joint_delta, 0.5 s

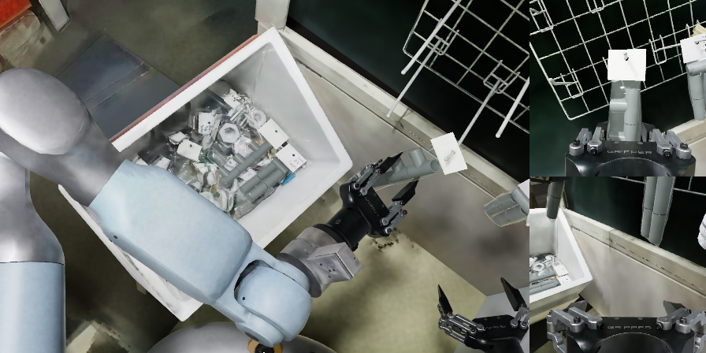R joints -110 77 71 136 18 -33 -39, 303 -316 576, 78 25 -57, 29 -96 -2, 104. L joints 146 75 -94 -127 -86 3 -75, 432 -166 712, 79 -55 -29, -62 -71 -34, 43. Camera 164 -2 1520, 26 5 -96, 18 -98 0

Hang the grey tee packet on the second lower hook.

L558521471536522491470457
